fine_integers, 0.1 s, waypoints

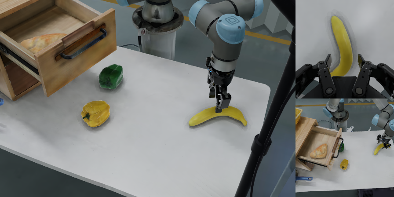R 238 594 69, 0 1 -100, -45 -89 -1, 64. Camera 895 1075 929, -42 -54 -73, -79 61 0
23817,59406,6940,-30492,7297,-5,6355

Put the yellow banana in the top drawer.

21905,59877,5140,-30542,7348,15,6435
